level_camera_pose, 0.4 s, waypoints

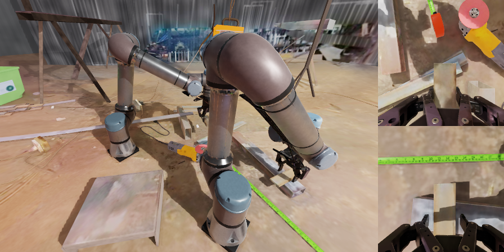R 474 611 566, 1 100 0, -44 0 90, 71. L 122 525 963, 0 100 0, -98 0 -21, 50. Camera 670, 0 51 86, 100 0 0
R619653392501600500456500590071 L530631491500600500402500479050

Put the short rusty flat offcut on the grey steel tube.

R619642390500600501456500590073 L569632470500600500402500479010
